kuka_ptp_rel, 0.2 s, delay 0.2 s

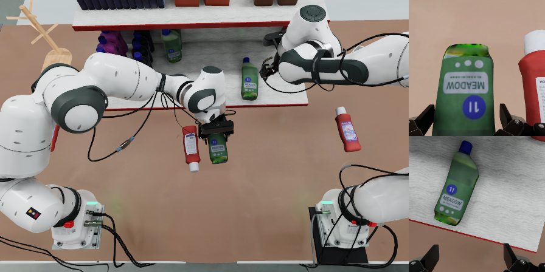R joints 17 3 10 -129 -4 139 14, 497 -273 201, 12 1 -99, 29 -96 3, 88. L joints -33 46 -27 -97 -5 127 121, 274 -35 25, -44 -6 -90, -14 99 1, 88. Camera -94 15 1044, 36 0 -93, 0 -100 0

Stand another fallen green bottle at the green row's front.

R: PTP_REL {A1 0.50, A2 0.68, A3 -0.03, A4 0.07, A5 -1.65, A6 1.14, A7 2.95}
R: GRIP(88.3)
L: PTP_REL {A1 0.06, A2 0.04, A3 -0.10, A4 -0.09, A5 0.06, A6 0.09, A7 -0.06}
L: GRIP(88.6)
